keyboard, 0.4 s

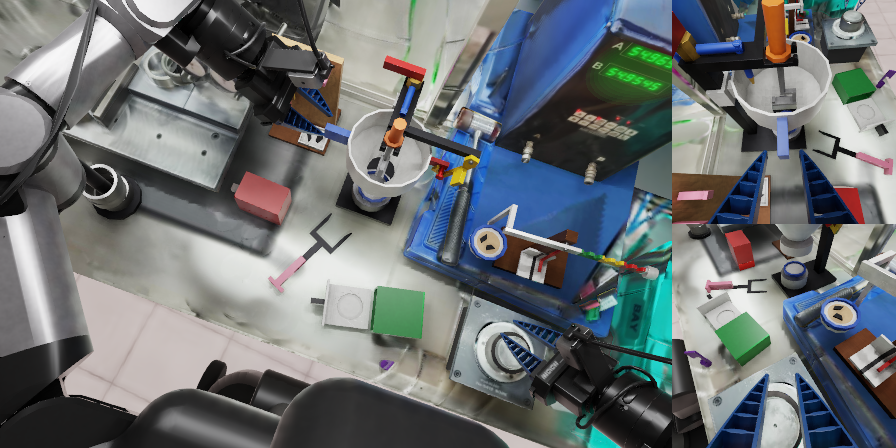R 324 709 16, -49 67 56, 75 -1 67, 26. L 14 642 338, 71 65 -26, -36 2 -93, 32. Camera 882, 6 96 26, 100 -6 0

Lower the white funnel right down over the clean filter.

L> d4 f5 s1 k1 q1
